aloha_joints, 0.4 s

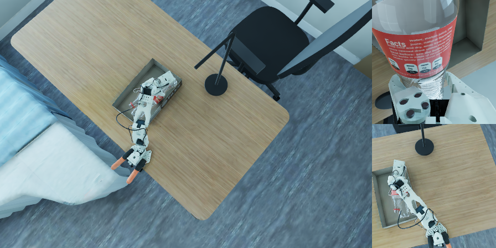R joints -26 21 -40 75 -135, 276 126 131, 51 22 -83, 26 88 39, 61. Camera 40 -228 1191, 16 13 -98, 64 -77 1
[-0.456, 0.372, -0.697, 1.316, -2.349, 0.53]

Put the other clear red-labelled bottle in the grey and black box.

[-0.627, 0.556, -0.810, 1.171, -2.366, 0.19]
